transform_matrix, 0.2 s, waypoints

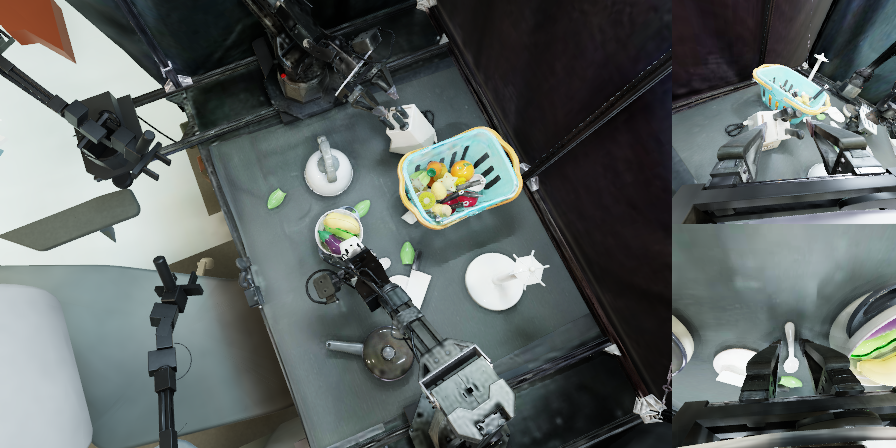R -51 -69 13, 4 0 -100, -4 100 -1, 24. L 138 257 170, 51 -82 -27, -74 -58 34, 60. Camera -162 -168 1051, 9 23 -97, 93 -38 0
right matrix: -0.998 -0.044 0.041 -0.051 -0.045 0.999 -0.004 -0.069 -0.041 -0.006 -0.999 0.013; gripper: 0.024
left matrix: 0.432 -0.743 0.511 0.138 -0.029 -0.578 -0.816 0.257 0.902 0.338 -0.271 0.170; gripper: 0.060

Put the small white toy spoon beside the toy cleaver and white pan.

right matrix: -0.998 -0.042 0.042 -0.051 -0.042 0.999 -0.002 -0.070 -0.042 -0.003 -0.999 0.029; gripper: 0.025
left matrix: 0.432 -0.743 0.512 0.138 -0.027 -0.578 -0.816 0.257 0.901 0.339 -0.270 0.171
